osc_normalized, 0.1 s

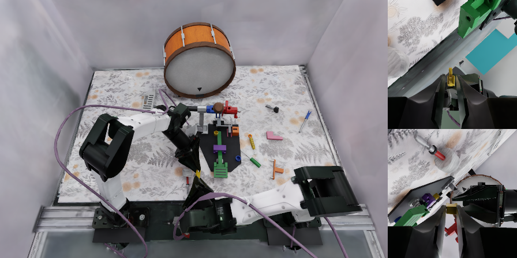R 108 28 91, 68 40 -62, 22 69 69, 14. L 163 28 90, -44 -62 -65, 0 -73 69, 16. Camera -126 23 853, 51 2 -86, 0 -100 -2

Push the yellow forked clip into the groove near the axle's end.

[0.000, 0.000, 0.000, 0.000, 0.000, 0.000, 1.00, 0.017, 0.024, 0.025, 0.000, 0.000, 0.000, 0.61]
